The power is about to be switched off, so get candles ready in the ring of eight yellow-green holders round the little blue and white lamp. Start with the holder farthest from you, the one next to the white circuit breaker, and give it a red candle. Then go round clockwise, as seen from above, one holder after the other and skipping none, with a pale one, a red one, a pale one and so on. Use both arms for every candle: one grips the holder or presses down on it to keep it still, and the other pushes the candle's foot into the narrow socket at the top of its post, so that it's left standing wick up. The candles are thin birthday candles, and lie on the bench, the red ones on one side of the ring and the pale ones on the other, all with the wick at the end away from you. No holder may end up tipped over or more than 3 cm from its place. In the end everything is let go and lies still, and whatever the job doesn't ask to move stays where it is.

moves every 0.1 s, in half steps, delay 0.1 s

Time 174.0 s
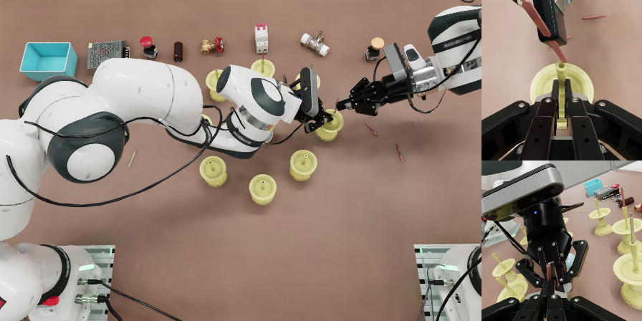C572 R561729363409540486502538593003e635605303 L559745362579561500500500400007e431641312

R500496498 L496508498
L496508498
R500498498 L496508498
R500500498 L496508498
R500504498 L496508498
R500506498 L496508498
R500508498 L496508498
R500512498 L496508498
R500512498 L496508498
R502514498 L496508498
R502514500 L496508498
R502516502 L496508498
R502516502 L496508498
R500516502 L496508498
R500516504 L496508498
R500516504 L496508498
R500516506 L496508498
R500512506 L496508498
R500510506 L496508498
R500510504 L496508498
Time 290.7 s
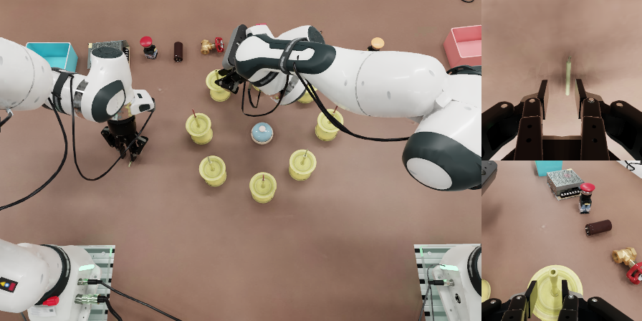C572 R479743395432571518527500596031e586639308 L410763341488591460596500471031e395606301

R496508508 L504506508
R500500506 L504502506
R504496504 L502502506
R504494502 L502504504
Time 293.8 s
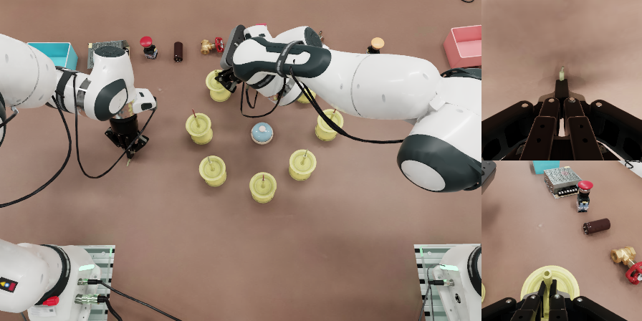C572 R478745397432571519528500596008e585641308 L411765343488591460596500471003e396608303

R498500500500498500492 L498496492
L498496492
L498496492
L498496492
L498496492
R498502500 L500484494
R498504500 L502474496
R500506502 L514450506504504490497
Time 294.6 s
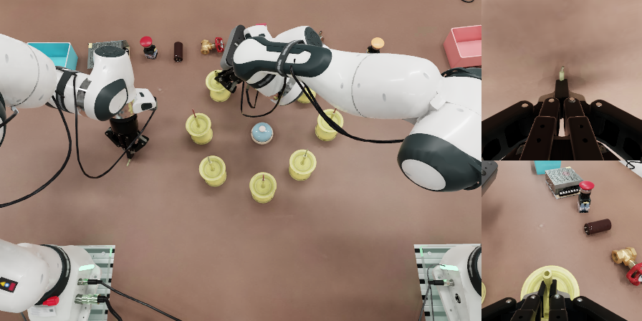C572 R478745396432571519527500596008e585641309 L411765343488591460596500471003e396607303

R500508502 L528426517508508480497
R500508502 L551402537517516462497
R500508502 L565384552523520451497
R500508502 L573380564529524441497
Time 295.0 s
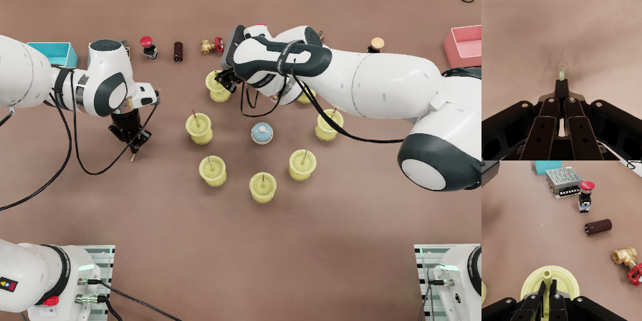C572 R478745396432571519526500596008e585641309 L417760347496593464593490465003e395605300

R500508502 L574386568533526439497
R500508502 L574398568533528437497
R500508502 L578408568533528439497
R500508502 L582416572533528439497
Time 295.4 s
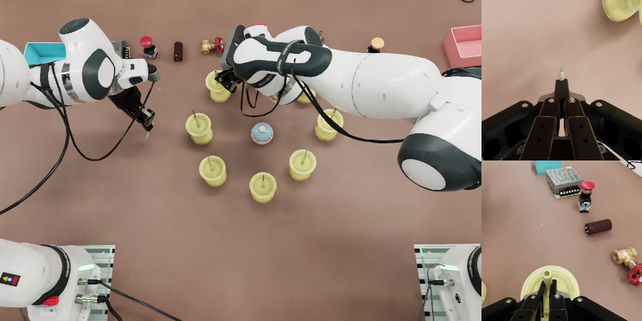C572 R478745396432571519526500596008e585641309 L431746359524594477579467449003e391601293

R500508502 L586420578533528439497
R500508502 L592424584533528437497
R500508502 L594428586531530437497
R500508502 L598436588530530435497
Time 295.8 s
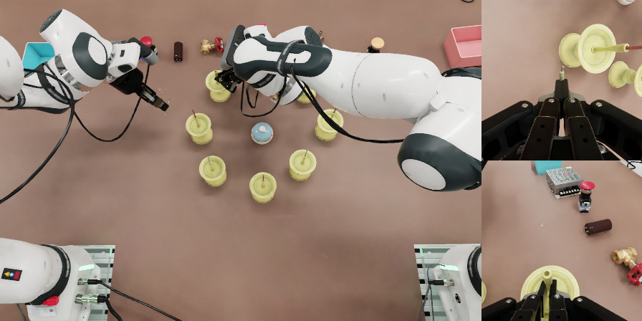C572 R478745396432571519526500596008e585641309 L444736370551585487557455431003e389601293

R500508502 L602440592530530435497
R500508502 L602446594530530433497
R500508502 L604448596528532433497
R500508502 L594454590525528437497
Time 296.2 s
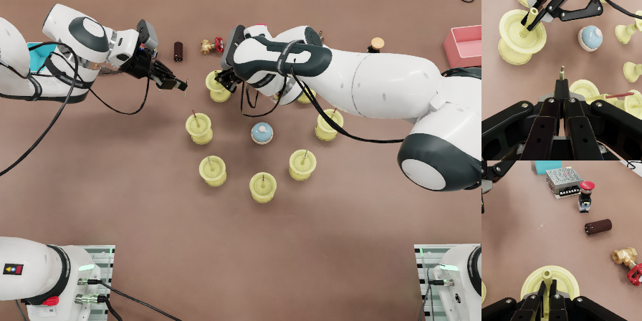C572 R478745396432571519526500596008e585642309 L459729382574566489530453417003e388606303

R500508502 L586458586523526443497
R500508502 L572464572519520452497
R500508502 L563468561517516460497
R500508502 L547472545511510472497
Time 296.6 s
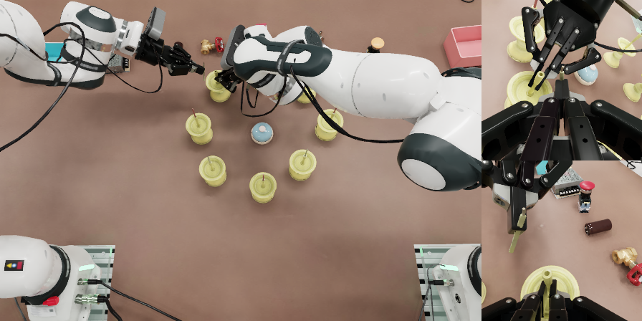C572 R478745396432571519526500596008e585642309 L471727393587547485506459409003e386617316

R500508502 L533474533506504482497
R500508502 L520472520502502488497
R500508502 L512466510502502490497
R500508502 L506464506502502492497
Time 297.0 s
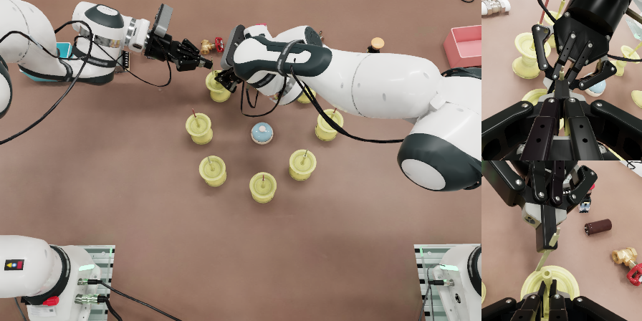C572 R478745396432571519526500596008e585642309 L476729398590541484501461408003e386623322

R500508500 L504464502502500494497
R500508500 L504466502500500494497
R500508500 L504466500500500494497
R500508500 L502470500
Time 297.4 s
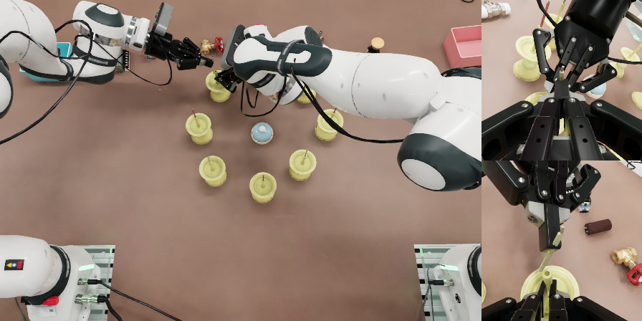C572 R478745396432571519526500596008e585642309 L476728398590540484500462408003e385624322

R500508500 L498476500
R500508500 L496484498
R500508500 L496490496
R500508500 L498496494
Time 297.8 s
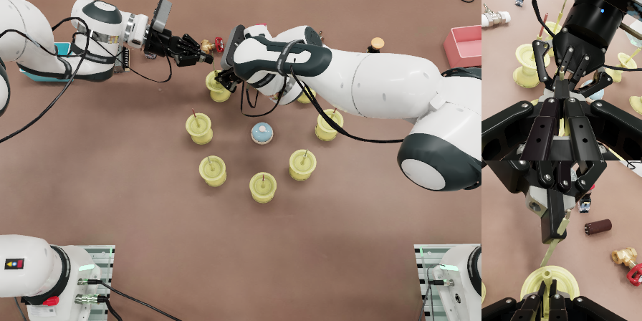C572 R478745396432571519526500596008e585642309 L476725399591538484499462407003e385623322

R500508500 L498500492
R500508500 L498504492
R500508500 L498504492
R500508500 L498502494
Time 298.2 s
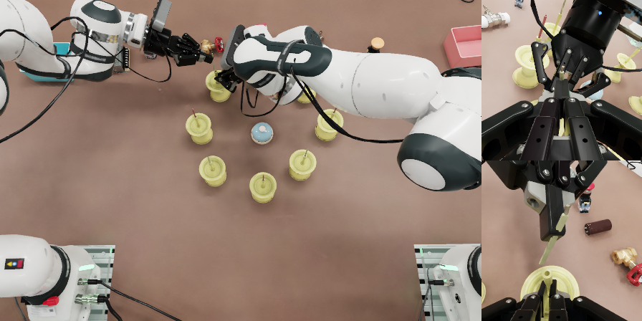C572 R478745396432571519526500596008e585642309 L476724399591538484499462407003e385623321

R500508500
R500508500
R500508500
R500508500
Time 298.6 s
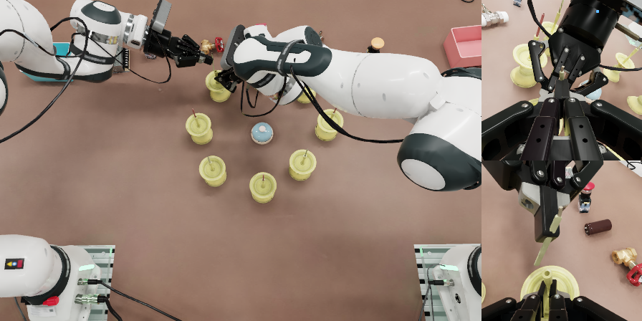C572 R478745396432571519526500596008e585642309 L476724398591538483499462408003e385622321

R500508500 L500504504
R500508500 L500504504
R500508500 L500504504
R500508500 L500504504
R500508500 L500504504
R500508500 L502508504
R500508500 L504512504
R500508500 L506514506
R500508500 L508518506
R500508500 L510516506
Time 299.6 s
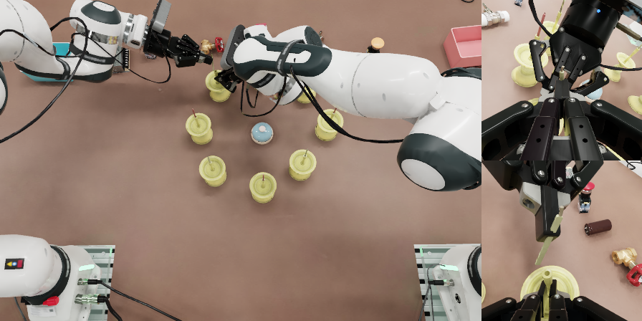C572 R478745397432571519526500596008e585642309 L476724398591539484500462407003e385622321

R500508500 L510516506
R500508500 L510514506
R500508500 L510512506
R500508500 L510512506
